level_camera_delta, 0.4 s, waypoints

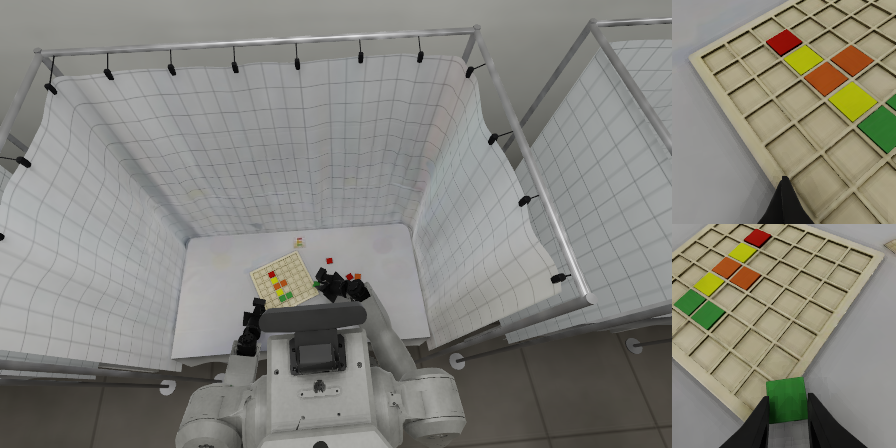R -70 1310 380, -71 63 30, 44 8 89, 23. L -291 1336 301, 7 62 78, 98 11 -17, 0. Camera 1355, 0 90 45, 100 0 0

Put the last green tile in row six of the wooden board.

R458491506506448492493 L500500500500500500500
